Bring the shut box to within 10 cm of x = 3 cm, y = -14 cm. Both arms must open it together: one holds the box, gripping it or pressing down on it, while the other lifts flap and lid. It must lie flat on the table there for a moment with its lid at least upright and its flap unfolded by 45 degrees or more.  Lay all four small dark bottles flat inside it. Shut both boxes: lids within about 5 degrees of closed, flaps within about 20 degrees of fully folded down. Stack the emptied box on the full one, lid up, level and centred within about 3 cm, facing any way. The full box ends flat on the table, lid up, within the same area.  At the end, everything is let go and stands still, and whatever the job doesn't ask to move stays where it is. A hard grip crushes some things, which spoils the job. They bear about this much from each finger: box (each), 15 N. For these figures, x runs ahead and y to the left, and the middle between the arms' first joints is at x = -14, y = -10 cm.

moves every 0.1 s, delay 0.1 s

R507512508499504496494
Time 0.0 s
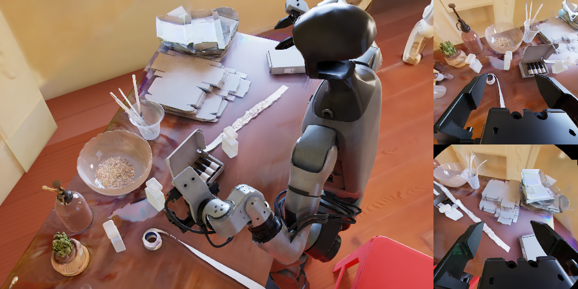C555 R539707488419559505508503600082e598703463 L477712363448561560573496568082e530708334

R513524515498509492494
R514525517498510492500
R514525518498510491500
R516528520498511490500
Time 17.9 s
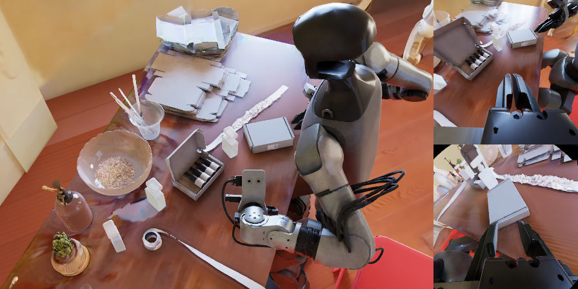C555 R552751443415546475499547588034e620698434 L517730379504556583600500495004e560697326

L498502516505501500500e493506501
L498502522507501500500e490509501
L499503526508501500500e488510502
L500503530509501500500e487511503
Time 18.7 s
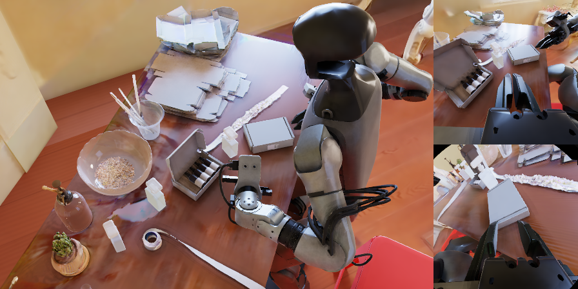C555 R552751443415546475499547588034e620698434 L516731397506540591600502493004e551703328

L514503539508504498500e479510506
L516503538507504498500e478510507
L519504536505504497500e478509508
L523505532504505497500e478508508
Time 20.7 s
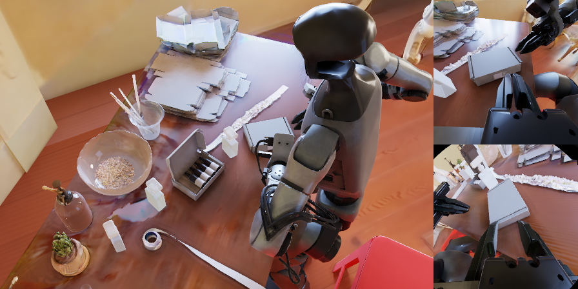C555 R552751443415546475499547588034e620698434 L542746421519542589598497480004e522707338

L501499501
L500498501
L500498501
L500498502
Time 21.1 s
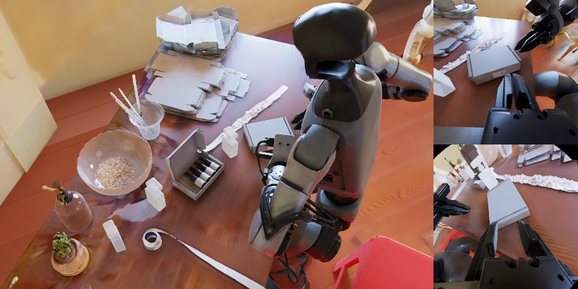C555 R552751443415546475499547588034e620698434 L542746420519542589598498480004e521707338

L501498502
hold
hold
hold
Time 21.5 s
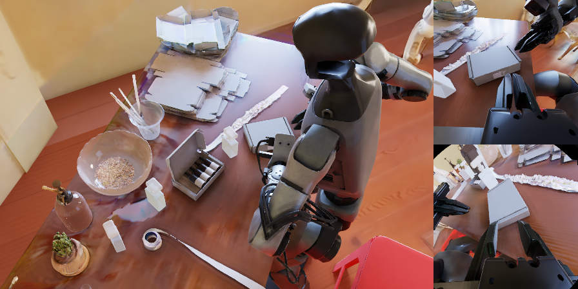C555 R552751443415546475499547588034e620698435 L542746420520542589598499479004e521707339

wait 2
R499502507500494500500 L502504502500499500500
R499504514500488500500 L503507504500498500500
R497505514500491499500 L504511505500497500500
R497504508499497498500 L504514504499497500500
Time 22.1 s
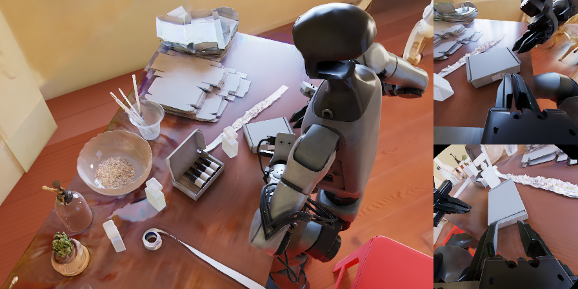C555 R551752445417546467490546588034e618700438 L543746422519541589598499480004e522709340

R495502501 L505514504499497500500
R493501501 L505513504500497500500
R493502500 L505512504500497500500
R494503500 L505512504499497500500
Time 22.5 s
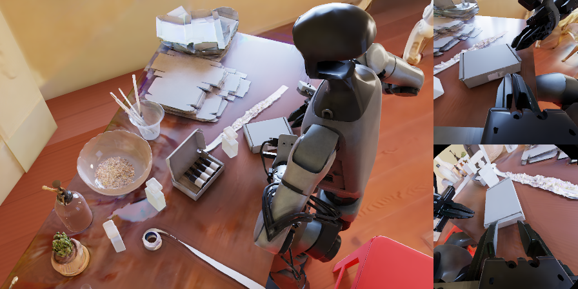C555 R550753446419547465490547588034e617701441 L545751424516541590599499483004e524712342

R497503500 L504509502
R499504501 L504509501
R499505502 L503509501499498500500
R499506502 L504509502
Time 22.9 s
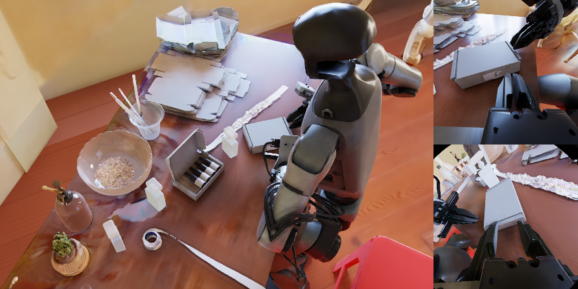C555 R549753445418546465490548587034e616702441 L546753425513542590599500486004e526715343

R500505502 L503506501
R501506501 L503505500
R501507501 L504505501500499500500
R501508501 L504506502
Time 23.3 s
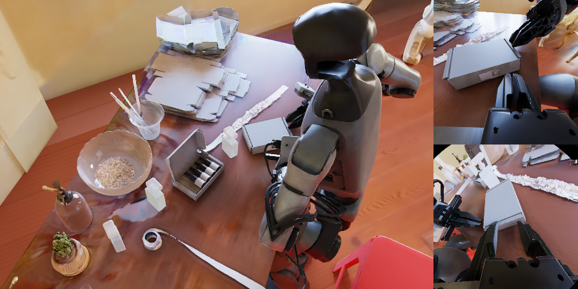C555 R548753445418544465488548587034e616703441 L547755426512542590599500487004e527716344

R502509501 L504507502500498499500
R503508501501501497500 L503505500
R503508502501501497500 L503502499
R503508502501501496500 L502501499
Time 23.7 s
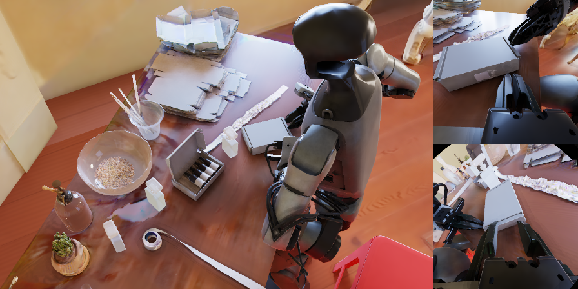C555 R548753445417543464487547587034e615703441 L547757427510541590599500489004e529717345

R503508502500501496500 L502501499
R503508501501501496500 L502501499
R503508501501501496500 L502501499
R503508502501501496500
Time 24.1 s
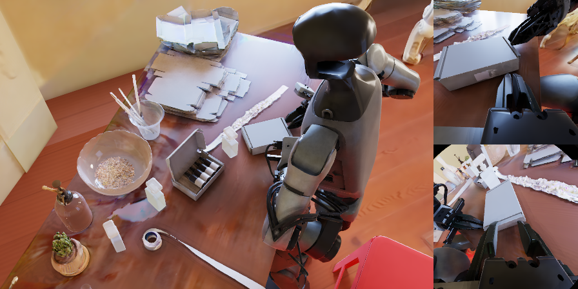C555 R548753445417543464487547587034e615703441 L547757427510542590599500489004e529717345

R503508502501501496500
R503508502501501496500
R503508502500501496500 L500500503
R503508502501501496500 L500500506
R503508502501501496500 L499501508
R503508502501501496500 L499502509
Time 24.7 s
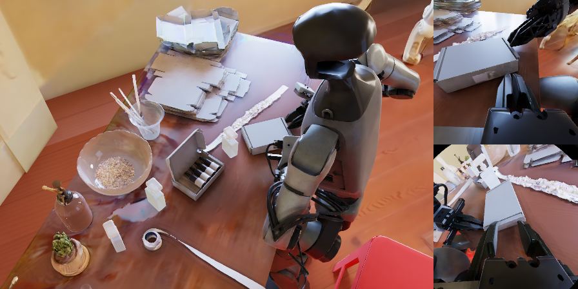C555 R548753445417543464487547587034e615703441 L548757428510541591599499489004e529718346

R503508502501501496500 L498503507
R503508502501501496500 L497502506
R503508502501501496500 L497500504
R503508502501501496500 L496500504
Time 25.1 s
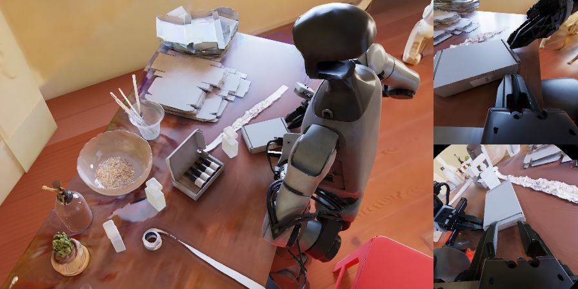C555 R548753445417543464487547587034e615703441 L548757430511541590599500488004e529719348

R503508502501501496500 L496498503
R503508502501501496500 L497495504501500500500
R503508502500501496500 L497493504
R503508502501501496500 L497490505503499500500
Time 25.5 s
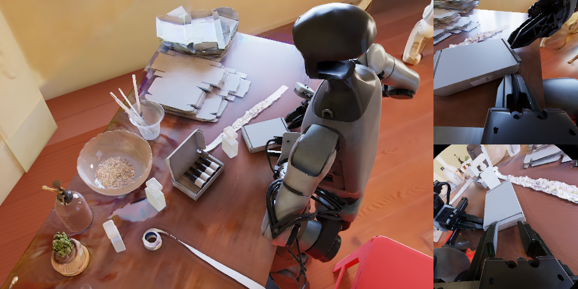C555 R548753445417543464487547587034e615703441 L548757431511542590599500488004e529719348

R503508502501501496500 L497488505504499500500
R503508502501501496500 L497486505504499499500
R503508502500501496500 L496484506505499499500
R503508501500501496500 L496483506505499499500
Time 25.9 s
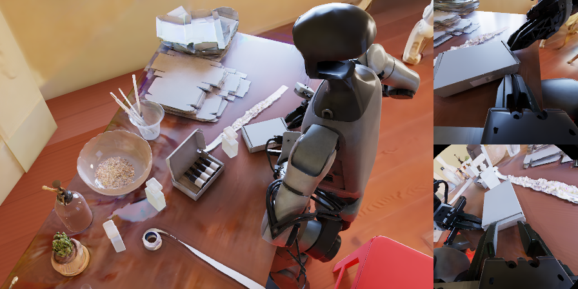C555 R548753445417543464487547587034e615703441 L548756431511542590599500488003e529719348

R503508501500501496500 L496483506505499499500
R504508501500501496500 L497483507505499499500
R504508501500501496500 L497483507505499500500
R504508501500501496500 L497483507506499500500
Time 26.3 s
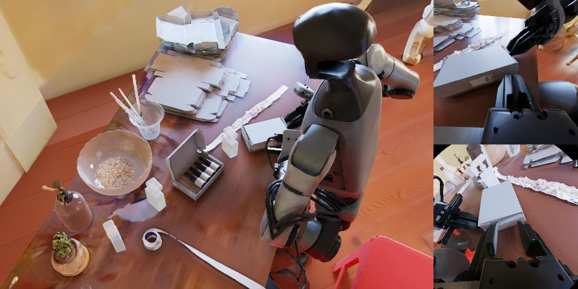C555 R547753445417543465487547587034e615703441 L548753431511540591599500488003e528718347

R504508501500501496500 L497485506505499500500
R504508500500501496500 L497488506504499499500
R504508500500501496500 L497490506504499499500
R504508500500501496500 L497492506503500500500
